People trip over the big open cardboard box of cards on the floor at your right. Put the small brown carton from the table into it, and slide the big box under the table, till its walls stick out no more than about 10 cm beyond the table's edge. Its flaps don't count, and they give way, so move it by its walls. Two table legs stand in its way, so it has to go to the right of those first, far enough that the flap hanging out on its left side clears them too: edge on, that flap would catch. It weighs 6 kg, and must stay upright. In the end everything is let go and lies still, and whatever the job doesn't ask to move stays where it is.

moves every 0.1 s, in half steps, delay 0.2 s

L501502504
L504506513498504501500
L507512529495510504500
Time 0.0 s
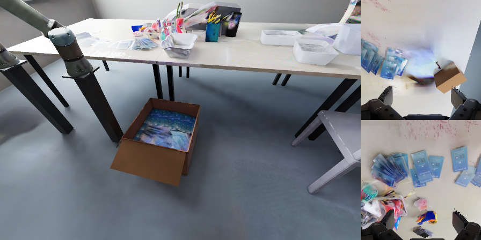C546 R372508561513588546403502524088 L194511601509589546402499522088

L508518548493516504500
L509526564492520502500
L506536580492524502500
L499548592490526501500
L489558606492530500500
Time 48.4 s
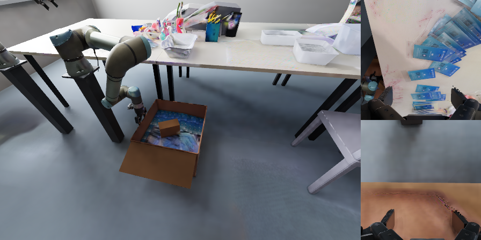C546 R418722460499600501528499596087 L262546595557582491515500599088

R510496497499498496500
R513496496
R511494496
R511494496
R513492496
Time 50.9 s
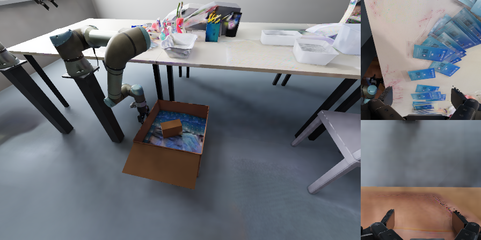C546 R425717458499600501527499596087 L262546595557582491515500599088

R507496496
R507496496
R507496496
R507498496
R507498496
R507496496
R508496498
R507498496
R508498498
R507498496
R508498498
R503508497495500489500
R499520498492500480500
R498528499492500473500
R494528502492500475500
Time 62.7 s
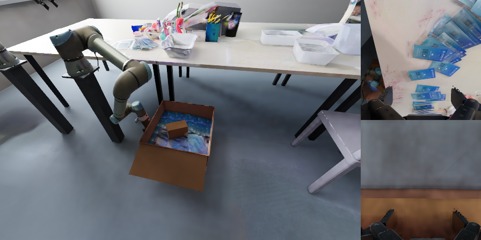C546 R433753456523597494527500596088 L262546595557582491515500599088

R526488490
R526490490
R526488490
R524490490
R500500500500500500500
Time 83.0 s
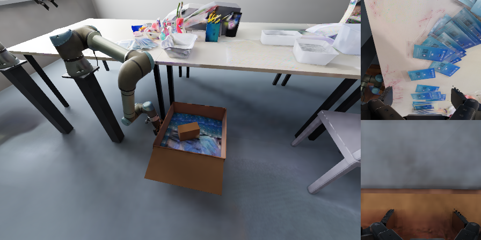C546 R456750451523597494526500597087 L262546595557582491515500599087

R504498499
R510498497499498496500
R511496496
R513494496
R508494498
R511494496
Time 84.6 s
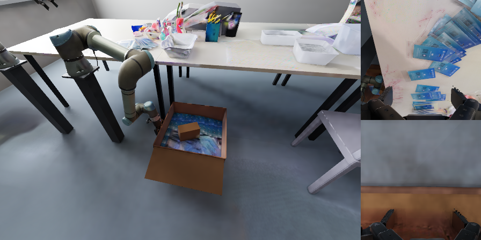C546 R458749450523597494525500597088 L262546595557582491515500599087

R525486492
R525484492
R527484492
R527486492
R525486492
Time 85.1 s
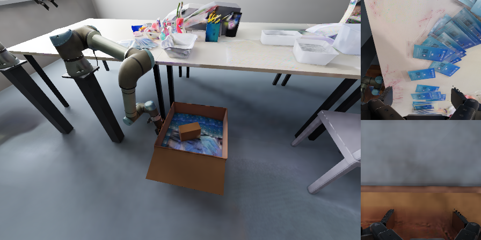C546 R460748450523597494525500597088 L262546595557582491515500599087

R525486492
R525486492
R500500500500500500500
R500500500
R487508504
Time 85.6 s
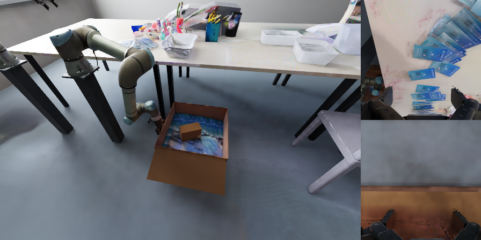C546 R461747450523597494525500597087 L262546595557582491515500599087

R490506501
R492504502
hold
hold
hold
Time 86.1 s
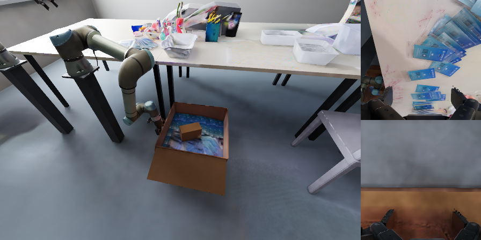C546 R460748450523597494525500597087 L262546595557582491515500599087

hold
R506498498499500498500
R511496496499500496500
R513494496
R510496497
R508496500
R510494499
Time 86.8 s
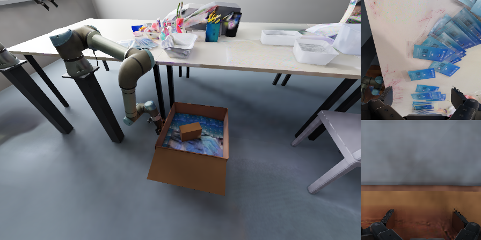C546 R461748450524597494525500597087 L262546595557582491515500599087

R511492496
R511494496
R513492496
R517490495
R519488494
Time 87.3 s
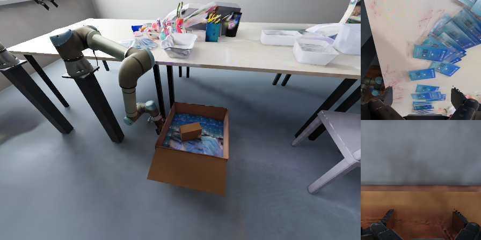C546 R461747450524597494525500597087 L262546595557582491515500599087

R521488494
R523486493
R524486490
R526486490
R526486490
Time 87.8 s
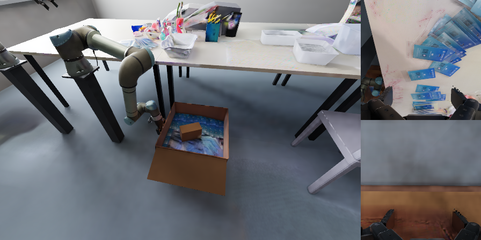C546 R462747450523597495525499597087 L262546595557582491515500599087

R526486490
R527486492
R500500500500500500500
hold
R486506502
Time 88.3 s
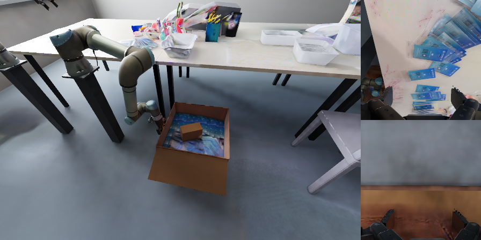C546 R463746449523597495525499597087 L262546595557582491515500599087

R488506502
R490506501
hold
hold
hold
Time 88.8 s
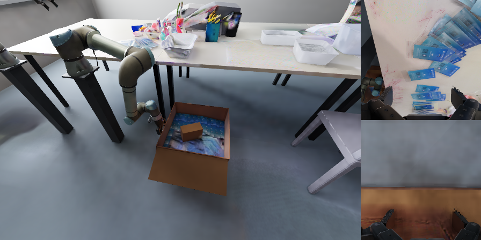C546 R462747450523597495525499597087 L262546595557582491515500599087

hold
R506498498499500498500
R511496496497498497500
R514496498
R510496499
R506496500
R508494498
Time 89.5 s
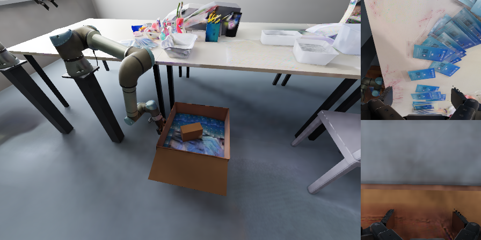C546 R463746449524597494525500597087 L262546595557582491515500599087

R510494497
R512492498
R514492498
R516490497
R520488496
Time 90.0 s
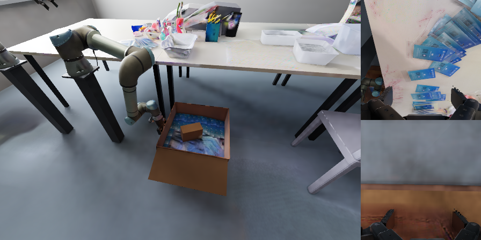C546 R464746449523597494525500597087 L262546595557582491515500599087

R522488495
R524486495
R525486492
R525484492
R527484492
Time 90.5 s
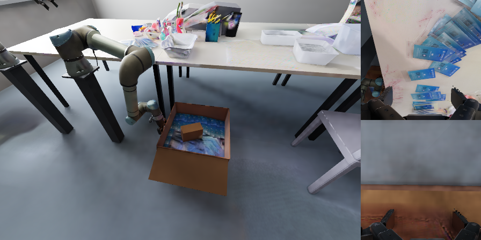C546 R464746449522597494525500597088 L262546595557582491515500599087

R527484492
R525486494
R525486494
R525486494
R527484492
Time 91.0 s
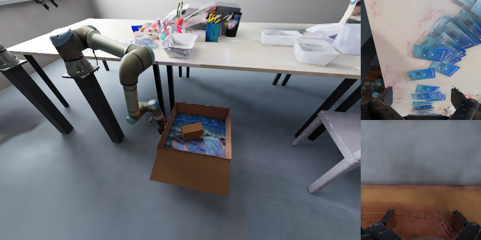C546 R466745449522597494525500597088 L262546595557582491515500599087

R527484492
R527484492
R525484492
R525484492
R525484492
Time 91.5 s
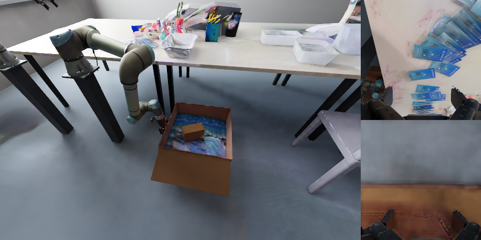C546 R468744448522597494525500597087 L262546595557582491515500599087

R527484492
R527484492
R527484492
R527486492
R527484492
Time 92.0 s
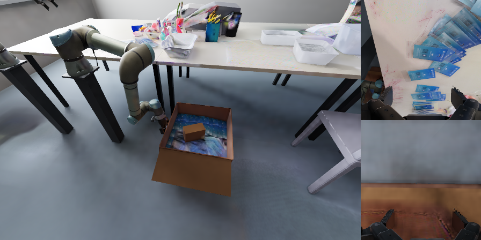C546 R469743448522597494525500597087 L262546595557582491515500599087

R500500500500500500500
R500500500
R483508505
R489508505
R494504502
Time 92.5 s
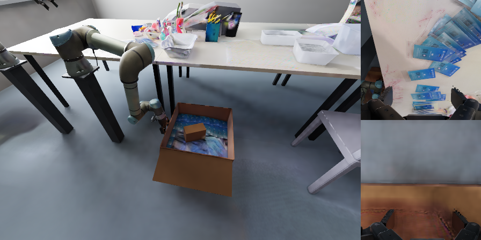C546 R469743448522597494525500597087 L262546595557582491515500599087

hold
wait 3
R504498499499500498500
R510496497499500496500
R511496496
R510496497
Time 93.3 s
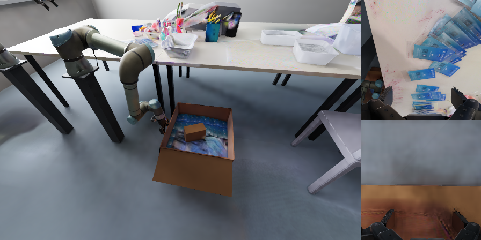C546 R469743448523597494525500597087 L262546595557582491515500599087

R508496500
R510494499
R514492498
R513492496
R511492496
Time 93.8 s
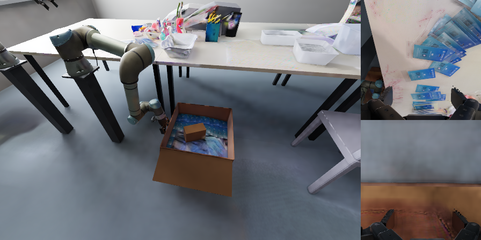C546 R470742448524597494525500597087 L262546595557582491515500599087

R513492496
R515490495
R518488497
R522486495
R524486495
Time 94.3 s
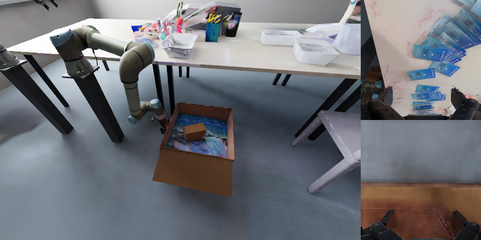C546 R470742448523597494525500597087 L262546595557582491515500599087

R525486492
R527484492
R527484492
R500500500500500500500
R500500500
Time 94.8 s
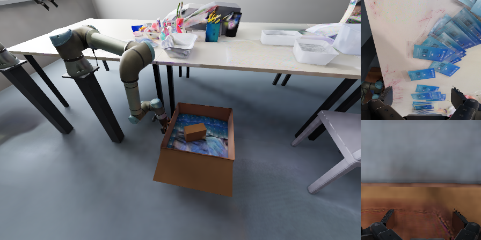C546 R471742448522597494525500597087 L262546595557582491515500599087

R479508506
R486506502
R494504502
hold
hold
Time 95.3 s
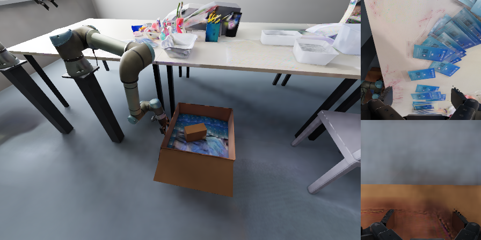C546 R470742448522597494525500597087 L262546595557582491515500599087

hold
R506498498499500498500
R510496497499500496500
R511496496
R510496499
R510496499
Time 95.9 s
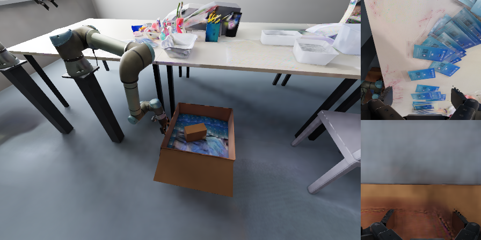C546 R471742448523597494525500597087 L262546595557582491515500599087

R510494499
R511492496
R511492496
R511492496
R511492496
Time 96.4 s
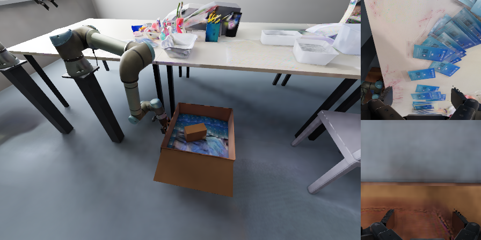C546 R472741448524597494525500597087 L262546595557582491515500599087

R513492496
R515490495
R519488494
R522486495
R524486495
